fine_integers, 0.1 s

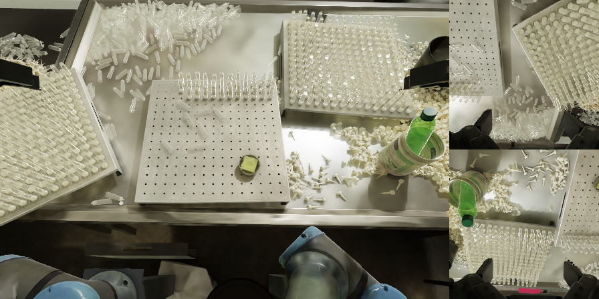R 379 -355 429, 50 1 -86, -3 100 -1, 88. L 368 371 426, 49 0 -87, -3 100 -1, 87. Camera 86 6 767, 43 -1 -90, 1 -100 1
37889,-35531,42868,-442,26140,-47,8760,36825,37061,42593,-429,26298,-72,8743

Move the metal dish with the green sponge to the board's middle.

37845,-35127,42463,-445,26214,-64,8760,36996,36859,42315,-429,26298,-72,8743
